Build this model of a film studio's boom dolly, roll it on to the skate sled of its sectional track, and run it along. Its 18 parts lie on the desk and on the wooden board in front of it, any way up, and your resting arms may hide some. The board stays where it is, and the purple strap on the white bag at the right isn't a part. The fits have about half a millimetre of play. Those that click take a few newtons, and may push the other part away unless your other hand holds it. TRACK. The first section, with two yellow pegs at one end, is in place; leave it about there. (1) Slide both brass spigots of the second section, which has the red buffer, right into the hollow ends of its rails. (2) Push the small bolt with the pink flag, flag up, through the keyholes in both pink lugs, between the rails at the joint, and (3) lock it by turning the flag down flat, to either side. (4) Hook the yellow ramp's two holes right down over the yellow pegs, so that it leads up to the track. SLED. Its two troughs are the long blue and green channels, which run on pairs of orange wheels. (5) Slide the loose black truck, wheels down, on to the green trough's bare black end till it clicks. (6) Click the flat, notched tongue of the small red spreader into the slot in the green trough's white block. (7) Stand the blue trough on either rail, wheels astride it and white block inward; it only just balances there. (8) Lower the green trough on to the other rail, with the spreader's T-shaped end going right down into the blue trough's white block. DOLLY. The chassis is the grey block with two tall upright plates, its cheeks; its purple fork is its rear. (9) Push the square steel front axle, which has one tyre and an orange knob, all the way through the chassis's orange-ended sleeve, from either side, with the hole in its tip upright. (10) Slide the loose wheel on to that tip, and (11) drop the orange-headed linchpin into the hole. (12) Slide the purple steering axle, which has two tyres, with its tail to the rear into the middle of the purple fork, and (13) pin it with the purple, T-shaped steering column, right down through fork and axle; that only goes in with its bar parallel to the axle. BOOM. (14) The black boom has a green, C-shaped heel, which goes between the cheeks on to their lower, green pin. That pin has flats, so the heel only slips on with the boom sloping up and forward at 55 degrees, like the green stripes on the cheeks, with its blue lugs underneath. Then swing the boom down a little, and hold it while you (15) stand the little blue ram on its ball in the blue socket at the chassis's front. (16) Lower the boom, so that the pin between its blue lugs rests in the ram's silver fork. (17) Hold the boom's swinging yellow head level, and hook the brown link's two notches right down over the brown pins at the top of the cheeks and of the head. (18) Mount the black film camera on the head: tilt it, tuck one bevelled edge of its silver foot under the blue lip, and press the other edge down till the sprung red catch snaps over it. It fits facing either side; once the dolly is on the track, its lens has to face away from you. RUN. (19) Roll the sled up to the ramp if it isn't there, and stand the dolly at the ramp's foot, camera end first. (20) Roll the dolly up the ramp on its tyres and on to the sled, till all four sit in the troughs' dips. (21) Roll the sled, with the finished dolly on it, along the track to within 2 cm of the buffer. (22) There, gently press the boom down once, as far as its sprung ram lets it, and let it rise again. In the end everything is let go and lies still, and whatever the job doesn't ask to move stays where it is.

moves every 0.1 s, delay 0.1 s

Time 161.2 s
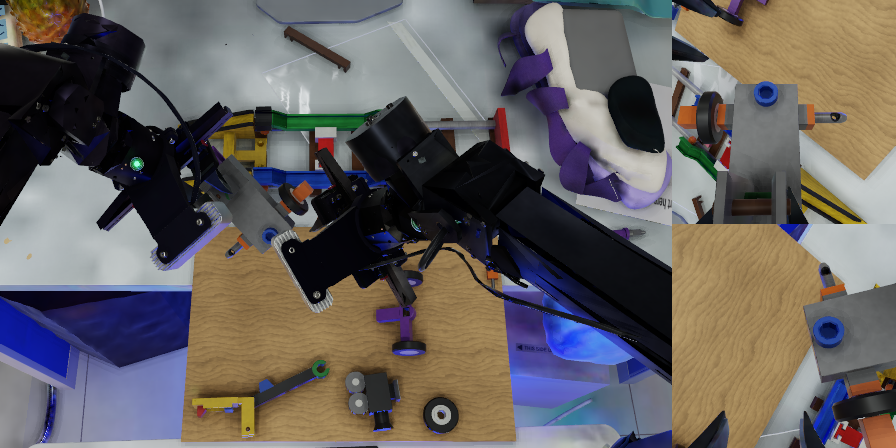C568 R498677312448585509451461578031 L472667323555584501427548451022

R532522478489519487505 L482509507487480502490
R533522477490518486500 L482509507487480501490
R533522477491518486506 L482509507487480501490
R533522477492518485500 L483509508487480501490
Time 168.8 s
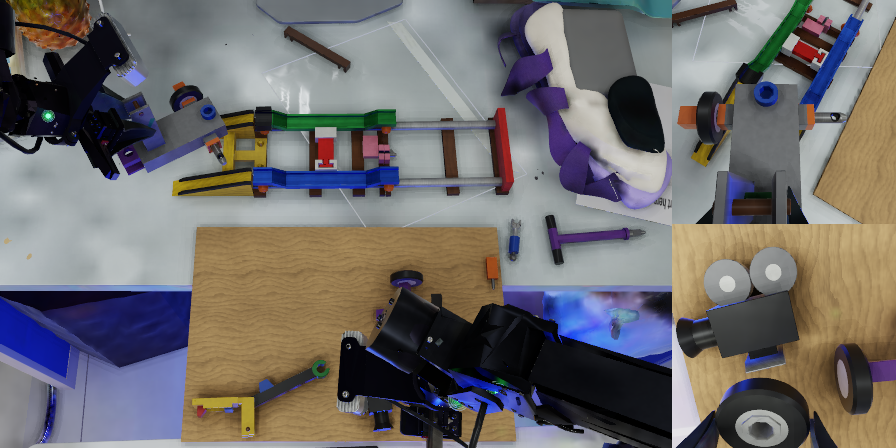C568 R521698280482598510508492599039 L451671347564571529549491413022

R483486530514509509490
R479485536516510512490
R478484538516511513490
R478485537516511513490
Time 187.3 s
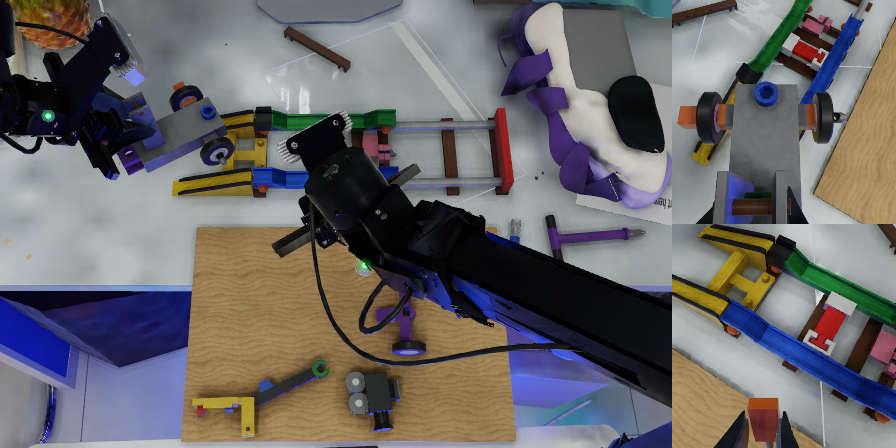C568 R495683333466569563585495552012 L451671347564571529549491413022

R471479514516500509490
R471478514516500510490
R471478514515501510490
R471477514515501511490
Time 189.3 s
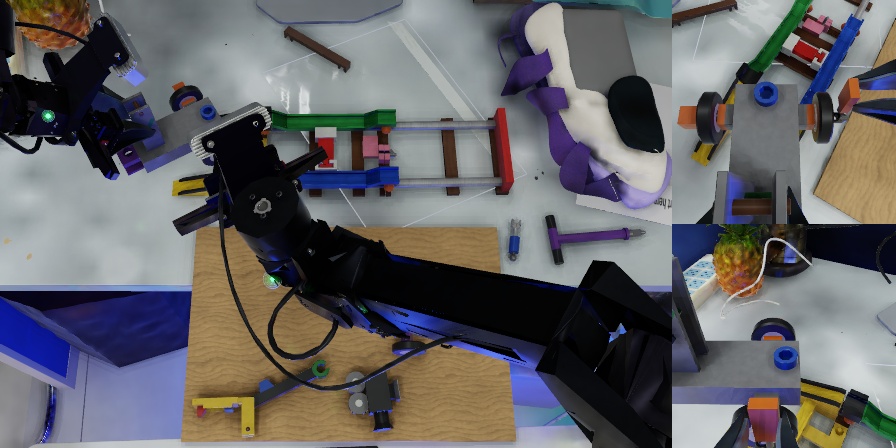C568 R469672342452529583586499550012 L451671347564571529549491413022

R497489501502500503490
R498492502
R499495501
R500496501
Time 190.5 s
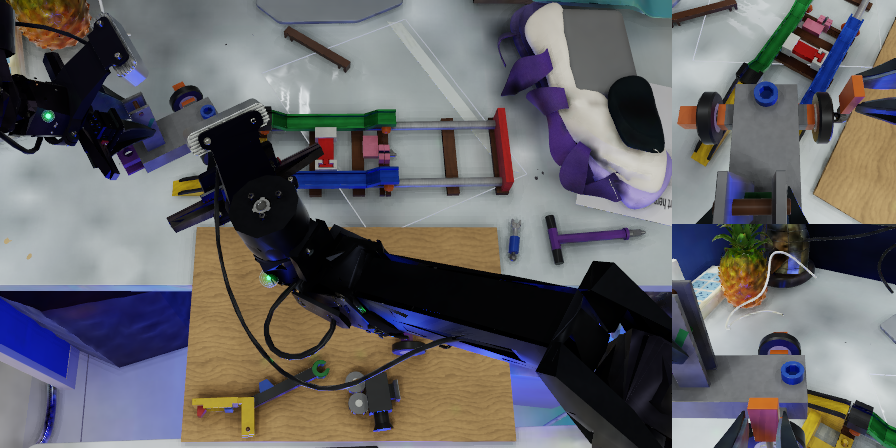C568 R468669342451526583586501550012 L451671347564571529549491413022

R501509499
R501511499
R501510499
R502510499
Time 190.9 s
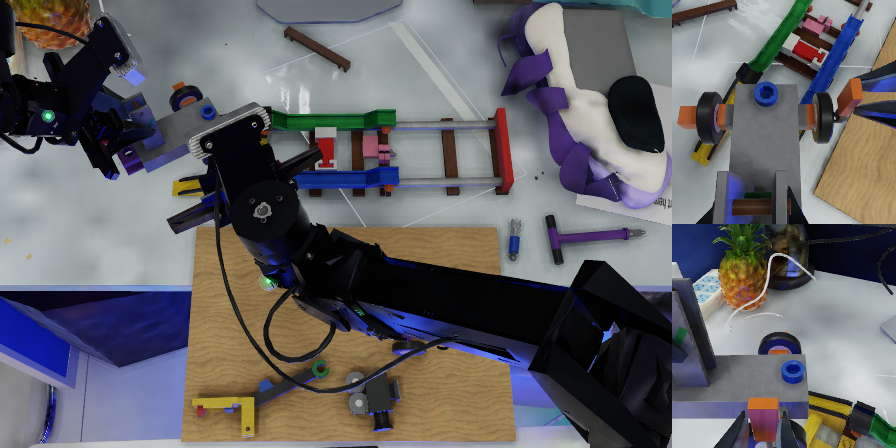C568 R468670342451525584587501550012 L451671347564571529549491413022

R502510499
R501510499
R501510499
R501511499
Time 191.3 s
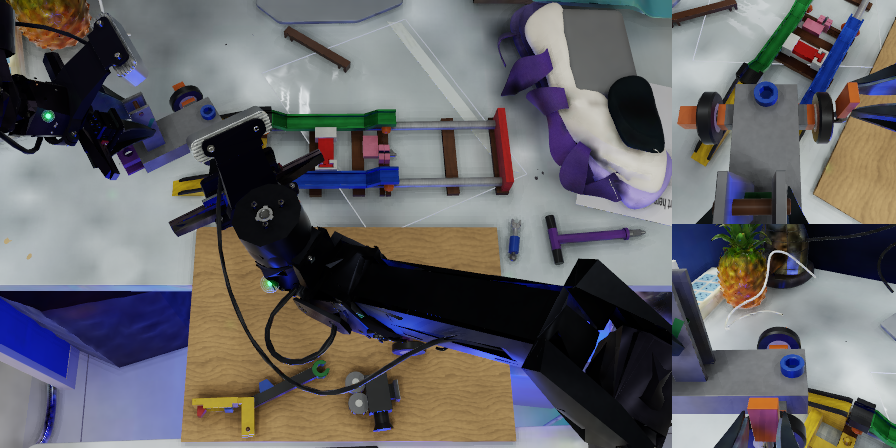C568 R468672342451525584587501550012 L451671347564571529549491413022

R501510499
R501509499
R501507499
R501506500
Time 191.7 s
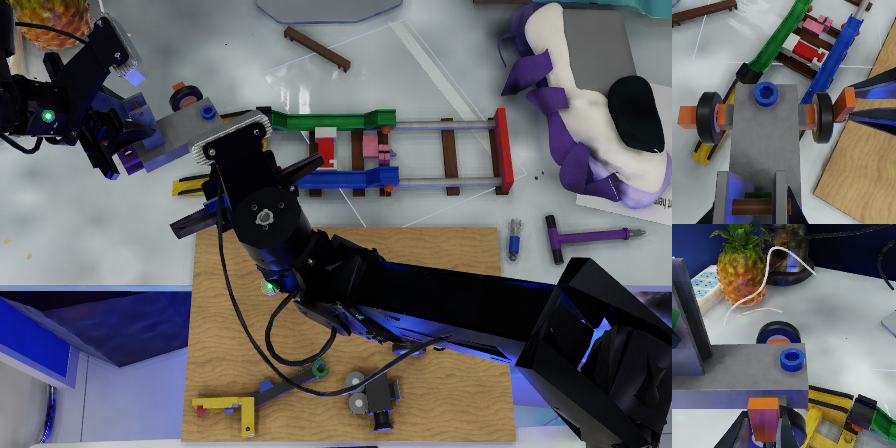C568 R468673342451525584587501550012 L451671347564571529549491413022

R501506500
R501507499
R501505499
R501503500
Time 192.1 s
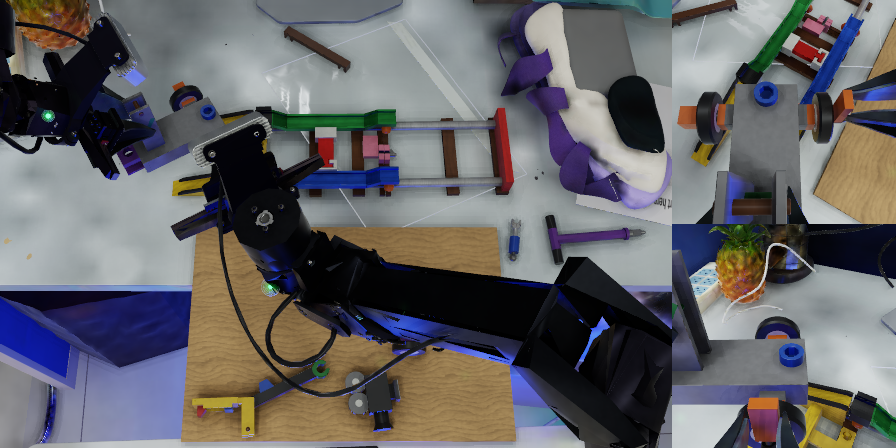C568 R468674342452525584587501550012 L451671347564571529549491413022

hold
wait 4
R500500500500500500514
R500500500500500500508
R500500500500500500505
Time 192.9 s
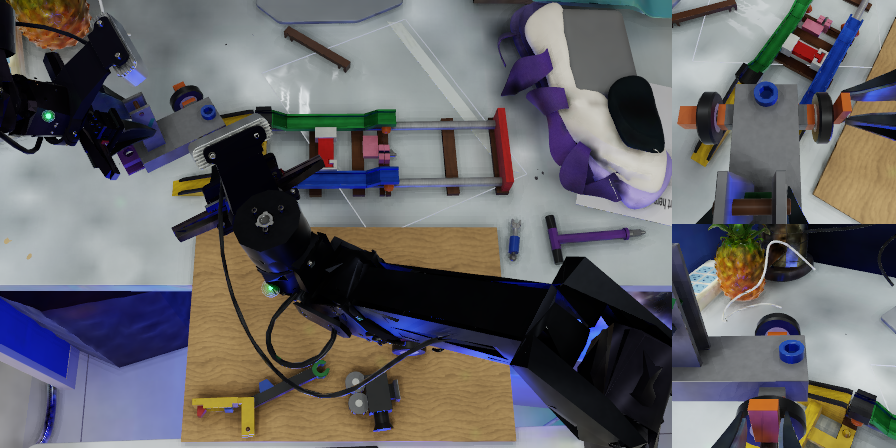C568 R468675342452526584587500550018 L451671347564571529549491413022

hold
hold
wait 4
R501499497
R503498494
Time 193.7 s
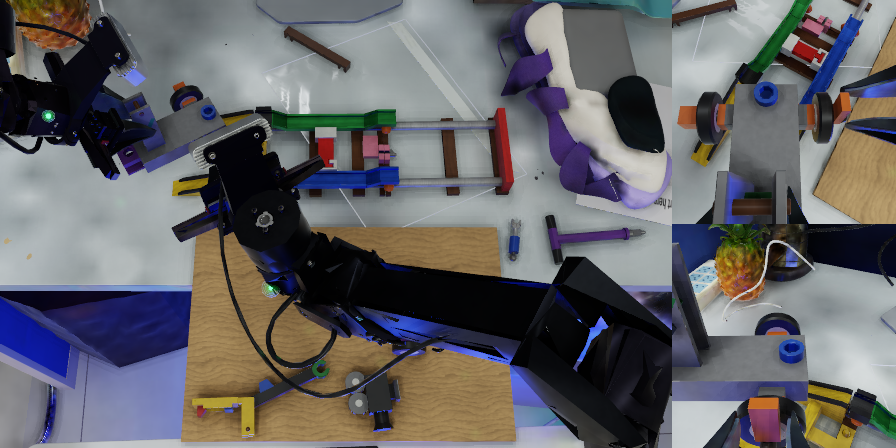C568 R468675342452526584587500550020 L451671347564571529549491413022

R507494487
R510489481
R510490479499496498500
R510495479498492494500
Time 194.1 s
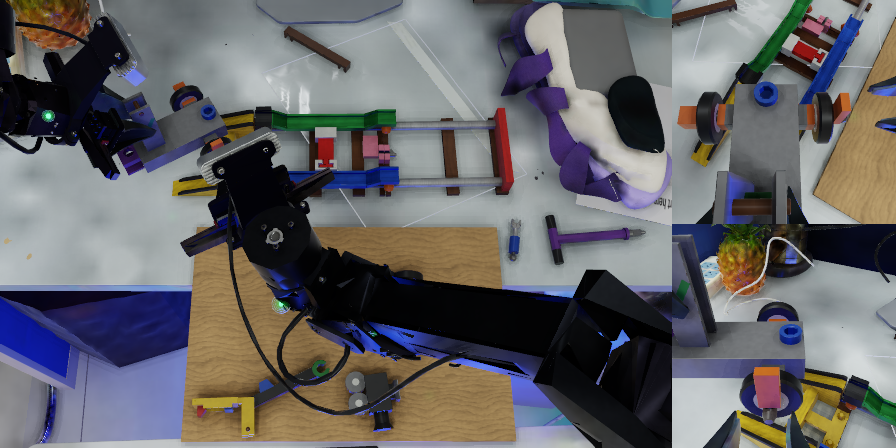C568 R471674336451526583586499551020 L451671347564571529549491413022

R509500481496488490500
R507503483495486487500
R507505484495485487505
R507506483494484487505
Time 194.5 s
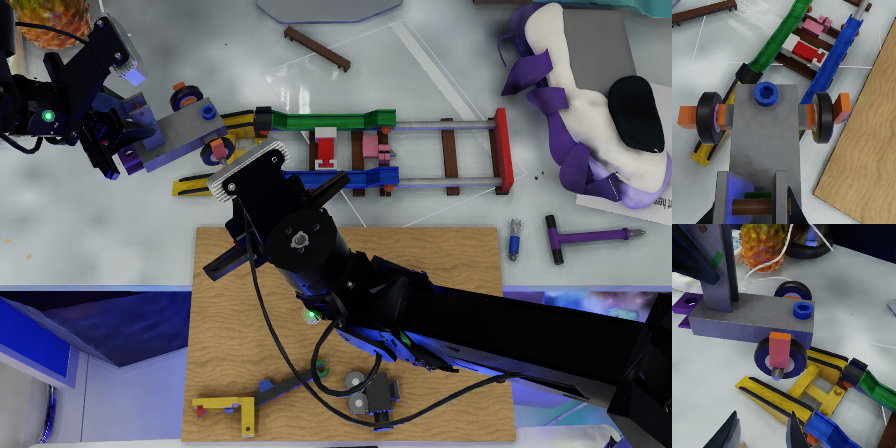C568 R475673330444535575578492562021 L451671347564571529549491413022

R507507483494484488505
R507506482494484489500
R507505482494484490500 L503504494501503499490
R507505482493484490500 L507507488501507499490
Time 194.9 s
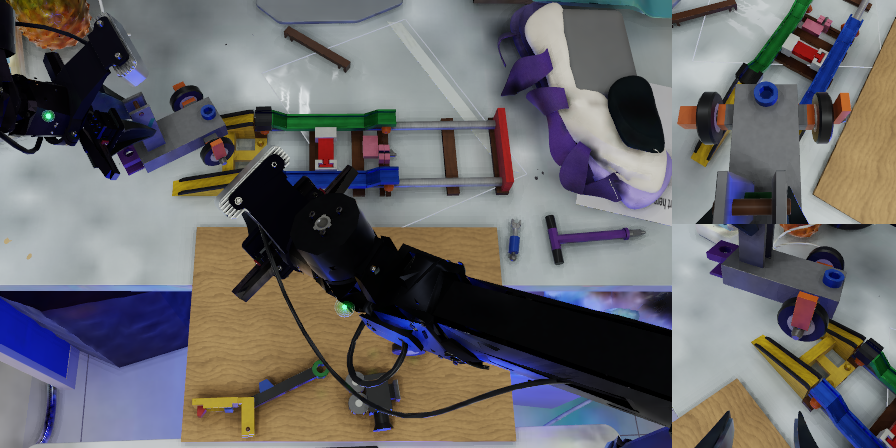C568 R478675325437548561564486576026 L451671347564571529549491413022

R507504483493485492500 L514511478502513498490
R506503483493485493500 L520511471504517497490
R504501487495489496500 L517508477503513497490
R504501487495489496505 L516508478504513497490
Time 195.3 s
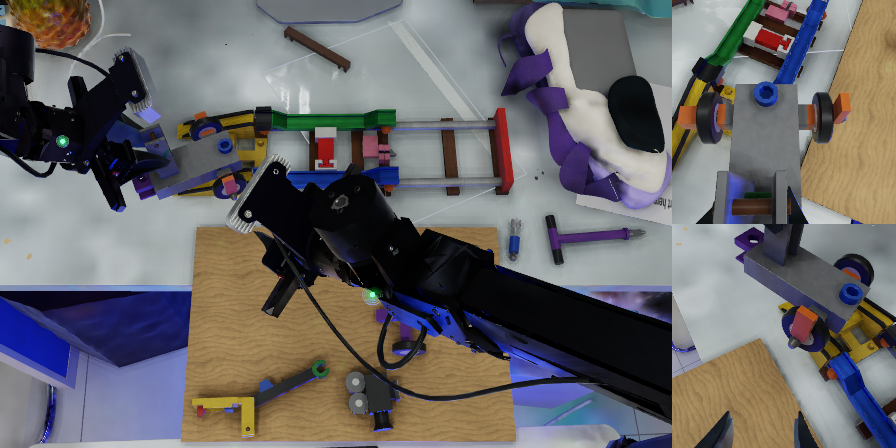C568 R482677320434559547549486586026 L455677340568570520537491407022

R504500486495488496505 L517511475504515497490
R504500488495490497500 L516509477502514497490
R504500487495490498500 L517509475502514496490
R505501486494489498500 L518511471503516496490
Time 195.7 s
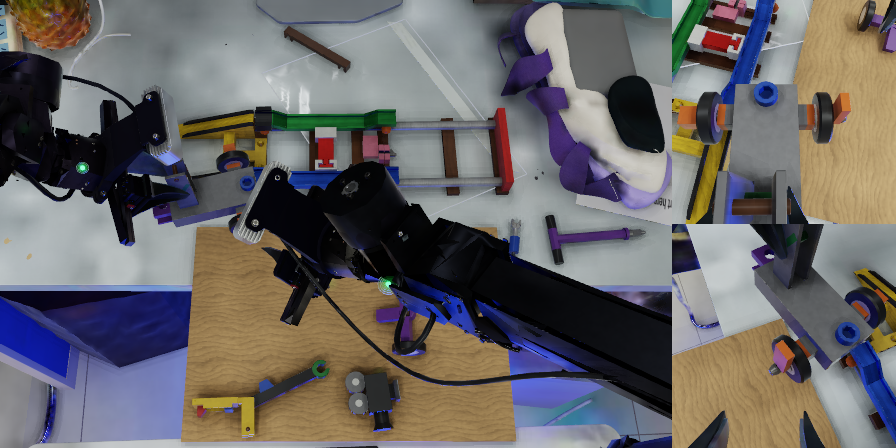C568 R484678316432564536538489592030 L461681333572568512521494402022

R504499488495491499500 L516510475501513496490
R504499487494490499500 L516509475502513496490
R504500485493489499500 L517511472502515496490
R504500487494490500500 L515509475501513496490
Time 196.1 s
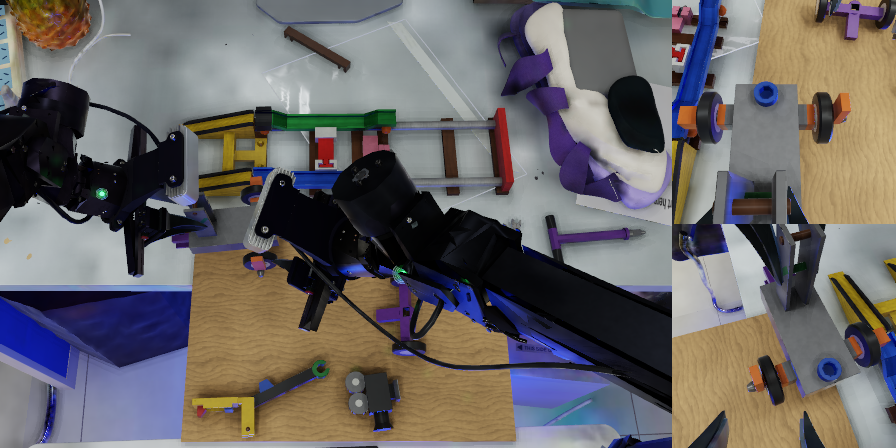C568 R486678313431568524527494596031 L466686324575567502505497400022

R503500489495493500505 L514507478501512496490
R502498491497495501505 L513508479500511496490
R501498492497495501500 L513509479499510496490
R500498493497495501500 L510507482499508497490
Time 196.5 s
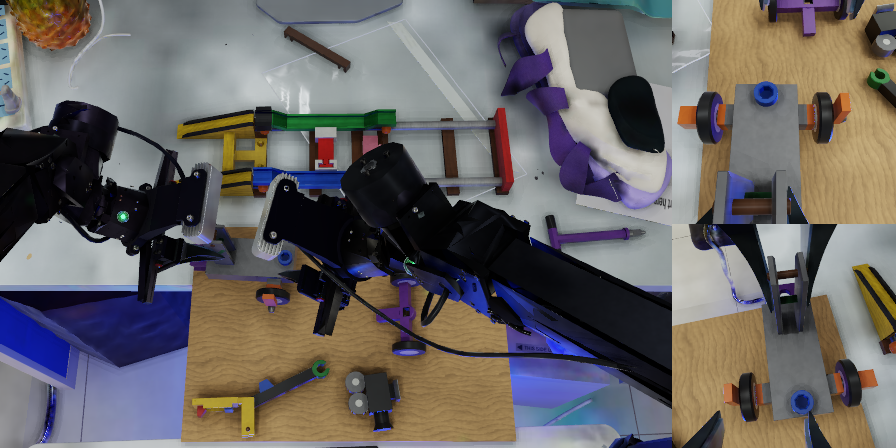C568 R487679310430569516520498598035 L471690317575565493490500400022

R500499494497497500500 L508507486499506497490
R499498495 L506507489499505497490
R499499496 L505507491498504497490
R499499497 L504505492498503497490
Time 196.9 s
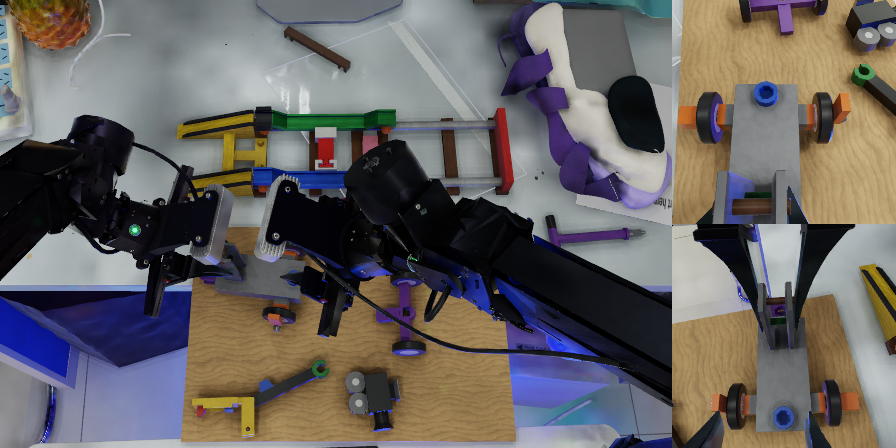C568 R488678309430570514518499598035 L473693314575565488484501401022

R499499497 L504502492498502498490
R499499497 L503503493498501498490
L503505494498501498490
L502504495497501498490
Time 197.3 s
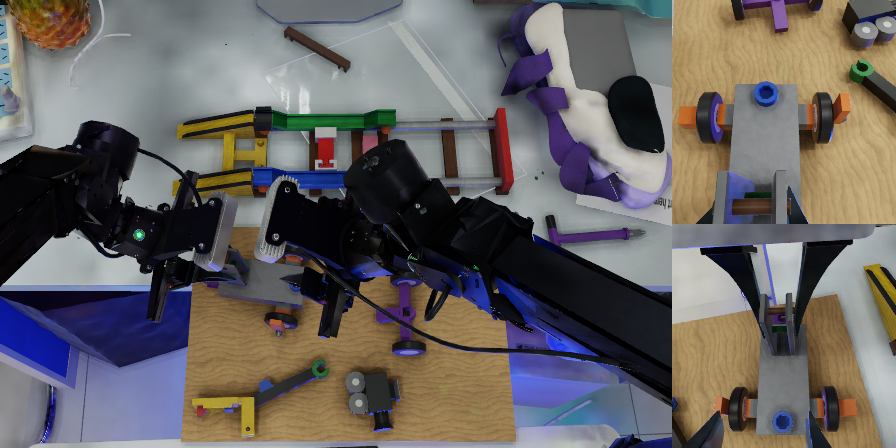C568 R488678309429570513518500598035 L474695313576564488482502402022

L502503495497501498490
L501502495
L500501496
L500501496
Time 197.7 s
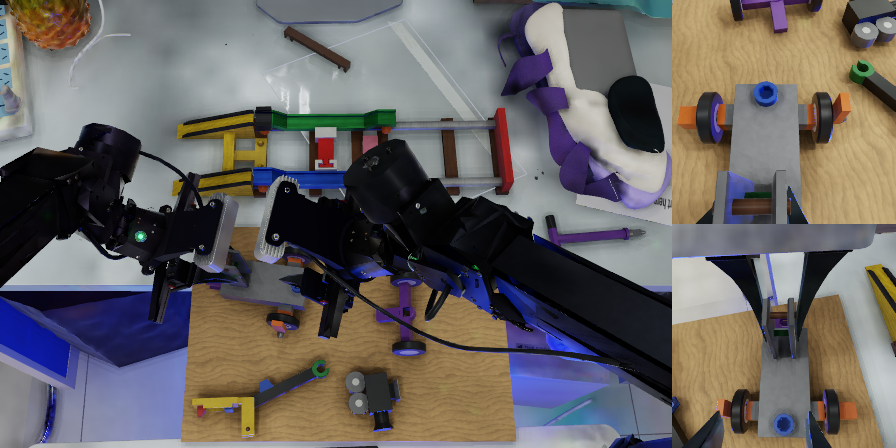C568 R487678309429570512517500598035 L474696313576563487482502402022

L500501496
L500501495
L500501496
L500501496
L500501497
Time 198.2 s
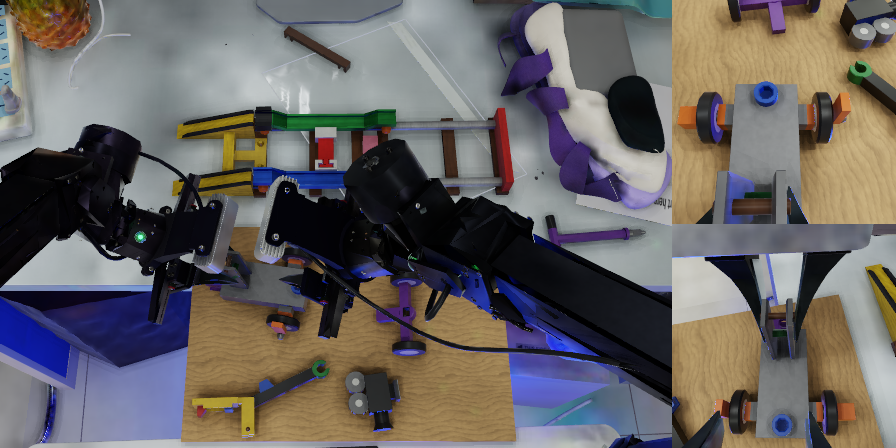C568 R487678309429570512517500598035 L474696313577563486481501402022

L500501498
L500501498
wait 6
L500500499500500500514
L500500499500500500514
L500501500500500501512
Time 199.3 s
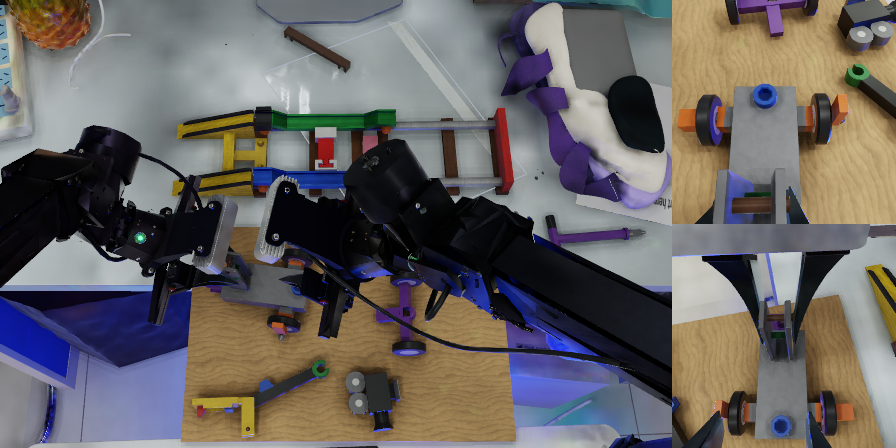C568 R487678309429570512517500598035 L475695312578561485481500402028

L498502504502499502500
L497502504502499502500
L497502504502499503500
L498502502
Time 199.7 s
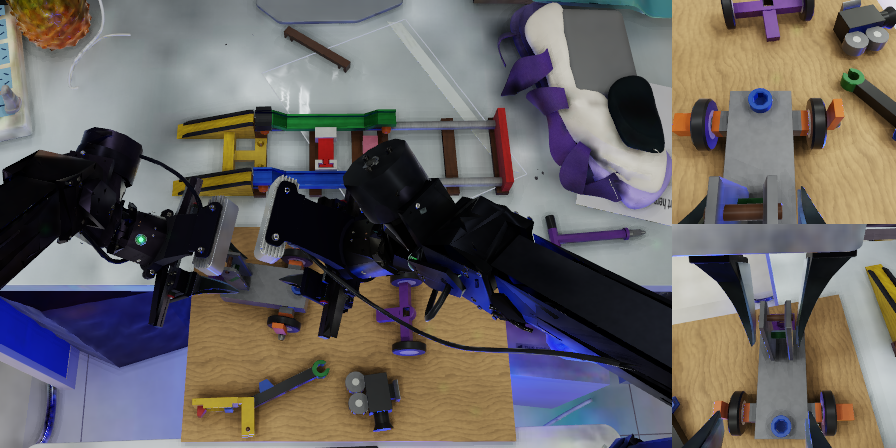C568 R487678309429570512517500598035 L475696311578561485481500402035

hold
hold
L498498501
L496496502
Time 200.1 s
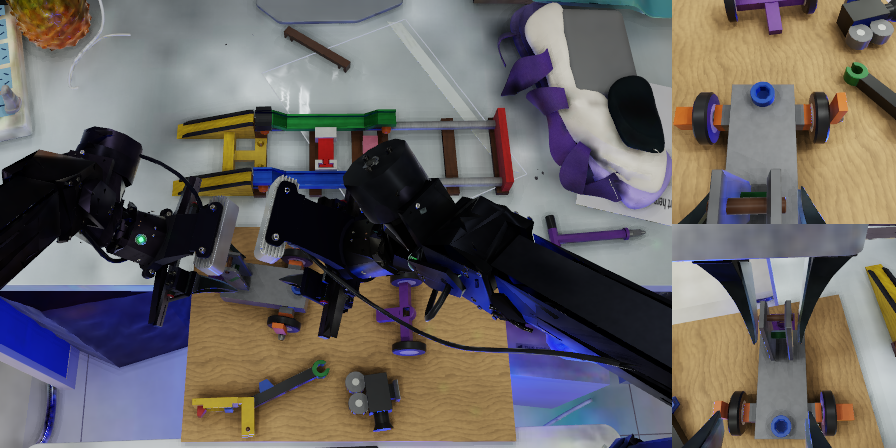C568 R487678309429570512517500598035 L475696312577563486482500402034

L490492503
L485489503501501500500
L479484503
L475480503
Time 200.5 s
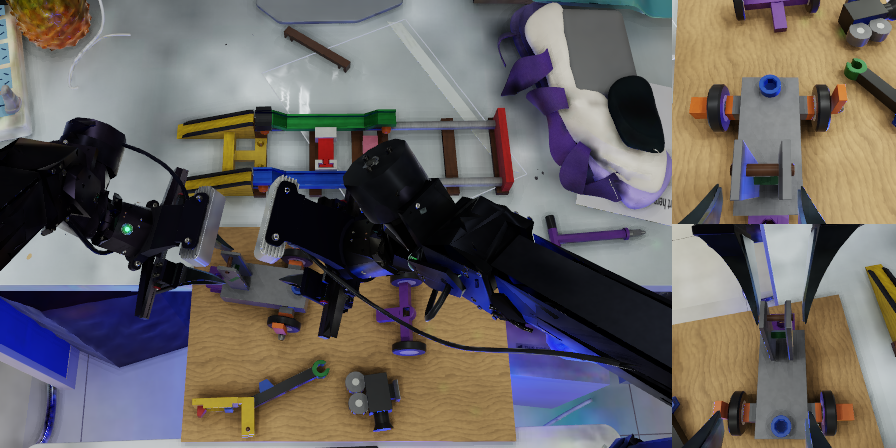C568 R487678309429570512517500598035 L470692314577563487482501402034

R495505502 L472477502
R489510503 L472478501
R491509503 L482487498
R488510505 L489494497
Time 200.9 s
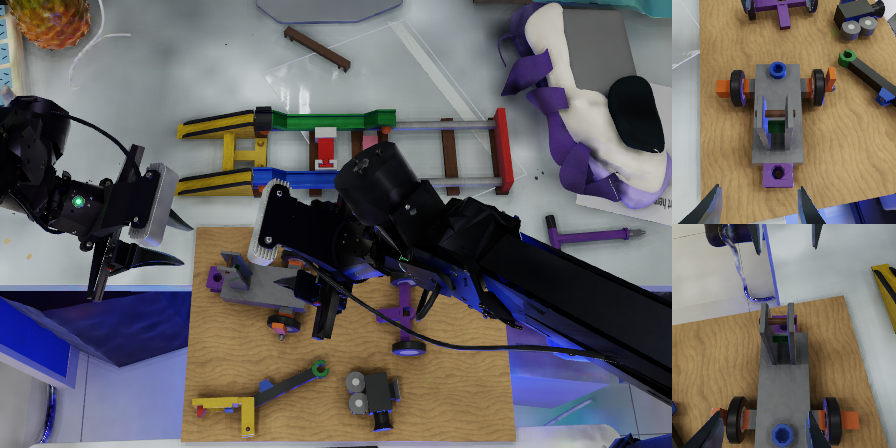C568 R485681308429570511516501599035 L461684316577563488482503402034

R486512507 L493497498
R485514507 L493496499
R488510507 L495497499
R490507507 L496498499
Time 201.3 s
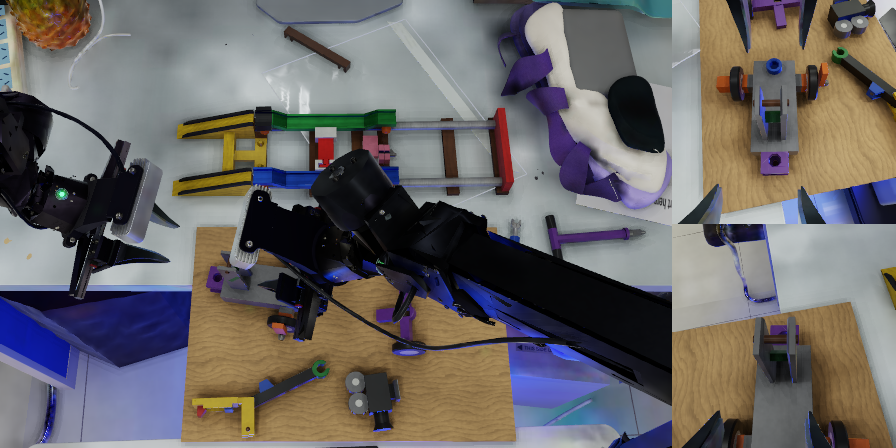C568 R481685310430570511516501599035 L458682316577563487482503402034

R494504505 L497500499
R495504504 L498501498
R495504504 L499501498
R494505505 L499501498
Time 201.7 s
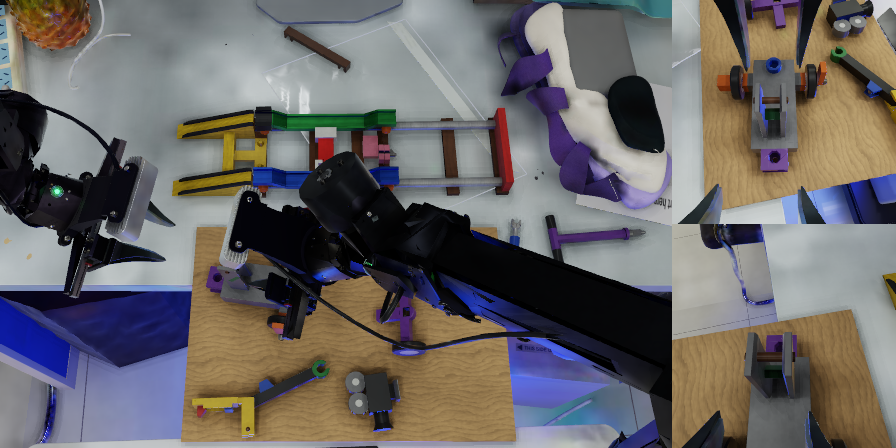C568 R478688310429570511516501599035 L457681316577563487481503402035

R494505505 L499501498
R494505505
R496503504
R498501503
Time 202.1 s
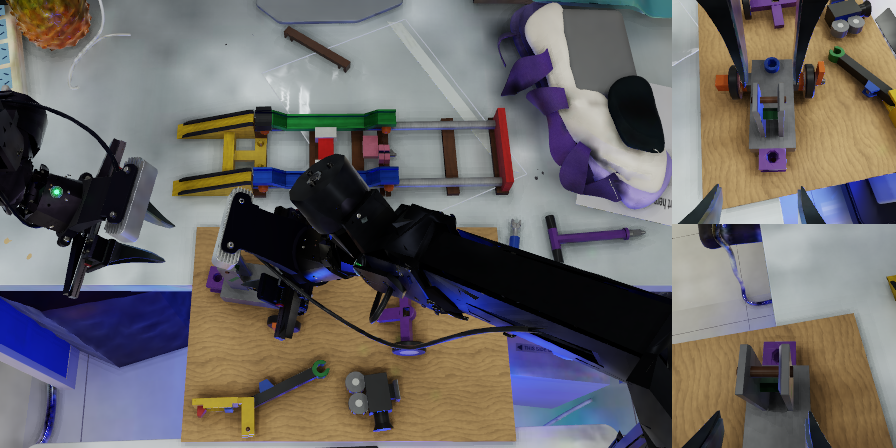C568 R476690311429570511516501599035 L457682316577563487481502402035

R499500503
R499500503
R500500503
R500500502
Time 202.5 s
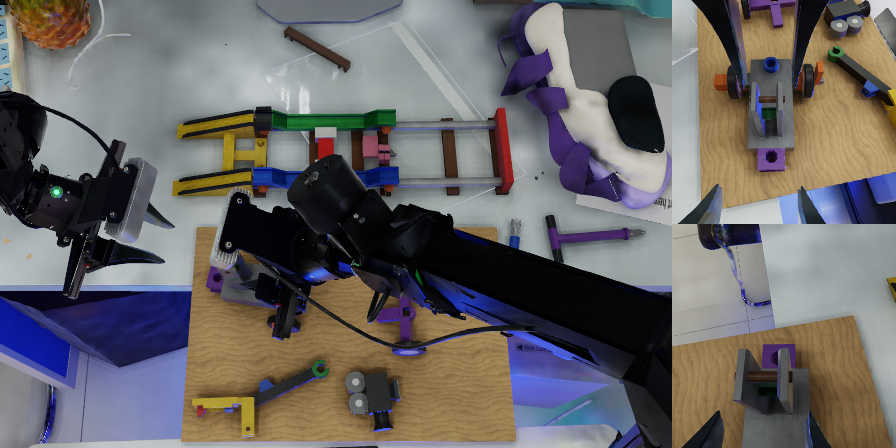C568 R476690311429570511516501599035 L457682316577563486481502402035

hold
hold
hold
hold
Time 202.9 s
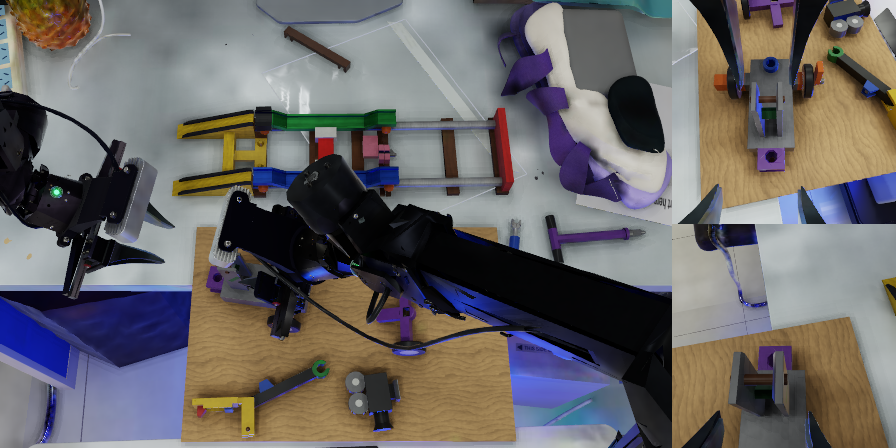C568 R475690312429570512517500599035 L457682316577563486481502402035

R498504500
R495508500
R496507500
R495505500
R495505501501500501500
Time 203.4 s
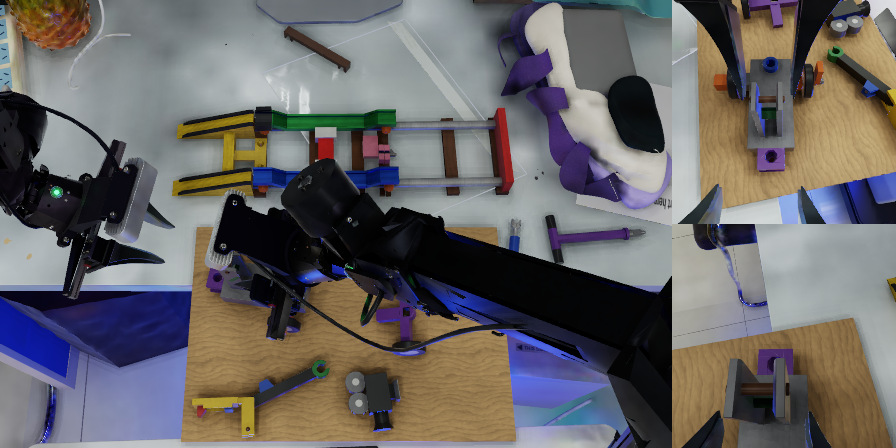C568 R474692312429570512517500599035 L457682316577563486481502402035

R494506501
R494505501
R496504500
R496503501
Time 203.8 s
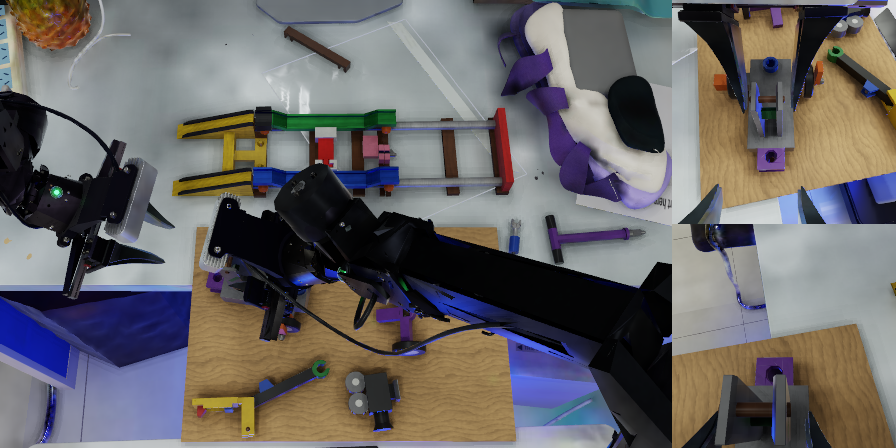C568 R472694312429569513517499599035 L457682316577563486481502402035

R495503502
R496502502500500500464
R498500501500500501464
R499498501500500501479
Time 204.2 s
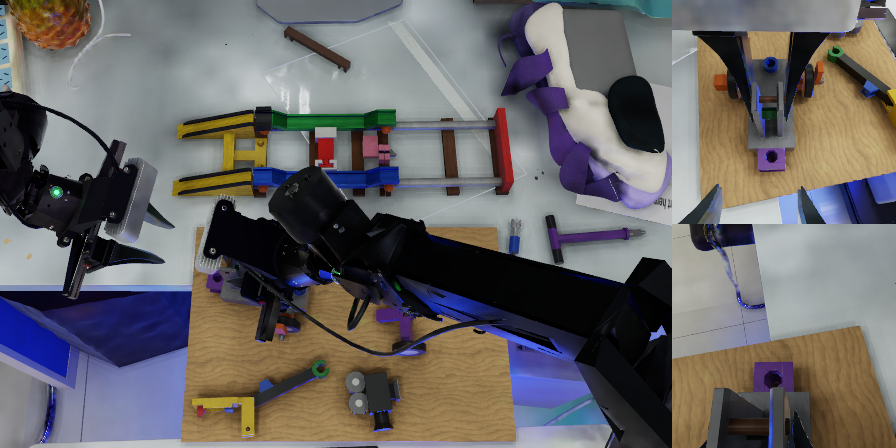C568 R471695312429569513517500599022 L457682316577563486481502402035

R499498500500500501478
R499498500500499501478
hold
hold
R499498500
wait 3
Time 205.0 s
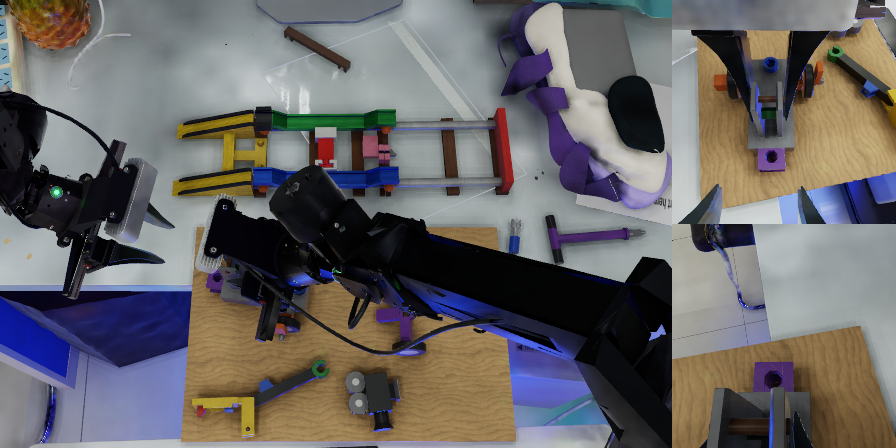C568 R471695312429569512517500599022 L457682316577563486481502402035

hold
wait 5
R500496500
R500493500
R501482499
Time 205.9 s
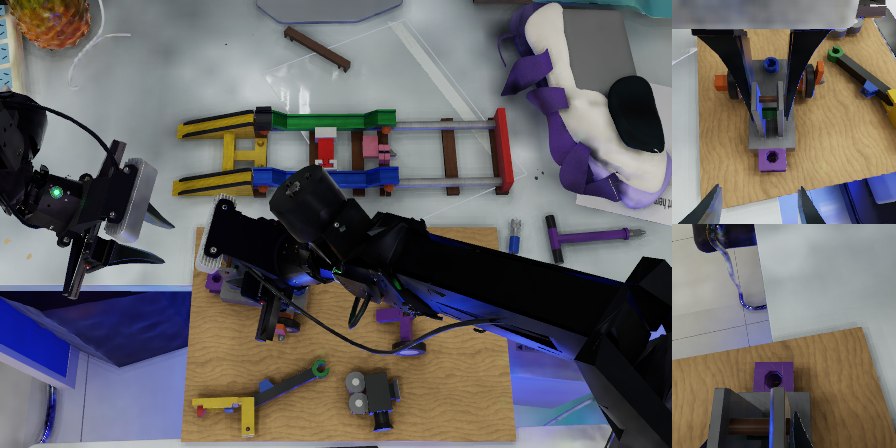C568 R471695312429569512517501599022 L457682316577563486481502402035

R501471499
R512468499
R524473498
R536486497500500500490 L506502499
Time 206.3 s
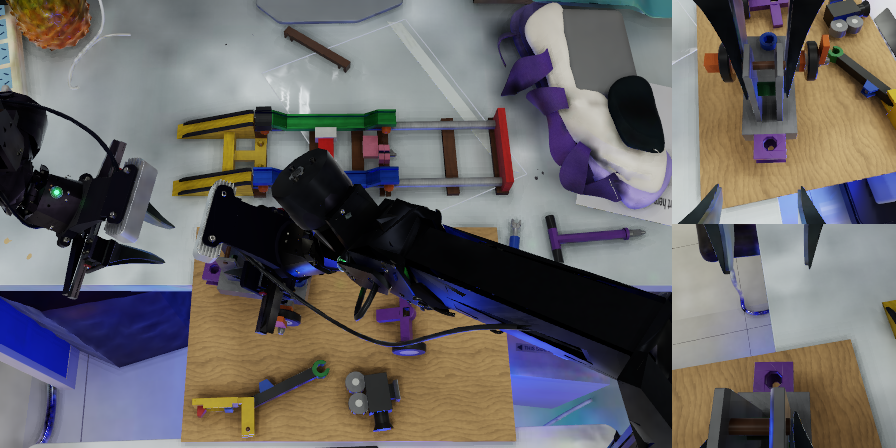C568 R473685312428568512517500599022 L457682316577563486481502402035

R540495496500499500490 L512505497500500502500
R541499494500498501490 L515506497
R525499495 L509502499
R524497494 L515506498502499502500
